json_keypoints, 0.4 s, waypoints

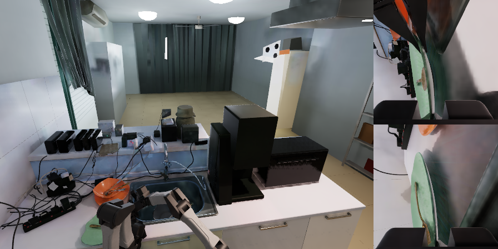R 351 249 23, -18 90 -39, 16 -36 -92, 3. L 248 295 23, 74 59 -34, -27 -20 -94, 4. Camera -540 9 992, 91 -15 -38, -16 -99 0
{"right": {"points": [372.8, 140.6, 69.6, 349.3, 253.2, 33.5, 353.0, 244.7, 12.2]}, "left": {"points": [159.5, 225.0, 63.2, 244.8, 293.0, 11.6, 251.3, 297.7, 34.4]}}

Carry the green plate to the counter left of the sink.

{"right": {"points": [378.1, 141.9, 68.8, 357.1, 259.4, 43.3, 365.6, 243.5, 2.3]}, "left": {"points": [160.9, 222.3, 64.8, 246.0, 283.8, 2.6, 258.1, 293.3, 44.5]}}
